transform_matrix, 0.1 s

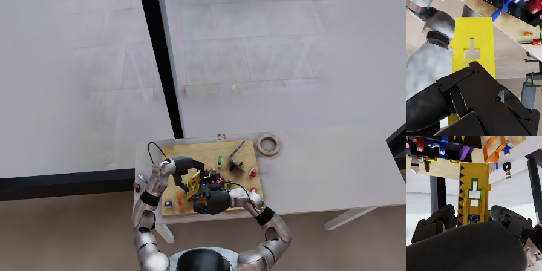R 266 3 203, 62 59 -52, -64 76 9, 55, tips -14 43 129, -15 107 126, -47 34 57. L 299 22 222, -68 -49 -55, 64 -75 -13, 59, tips 30 42 121, 33 111 127, 51 33 44. Camera -41 -21 1173, 49 0 -87, -3 -100 -2
right matrix: -0.450 -0.642 0.621 0.266 -0.276 0.761 0.587 0.003 -0.849 0.093 -0.519 0.203; gripper: 0.055; thumb: -0.014 0.043 0.129; index: -0.015 0.107 0.126; middle: -0.047 0.034 0.057
left matrix: 0.352 0.644 -0.679 0.299 0.443 -0.753 -0.486 0.022 -0.825 -0.130 -0.551 0.222; gripper: 0.059; thumb: 0.030 0.042 0.121; index: 0.033 0.111 0.127; middle: 0.051 0.033 0.044

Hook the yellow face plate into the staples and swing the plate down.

right matrix: -0.445 -0.644 0.623 0.270 -0.264 0.759 0.596 0.007 -0.856 0.101 -0.508 0.201; gripper: 0.053
left gripper: 0.015; index: 0.033 0.112 0.127
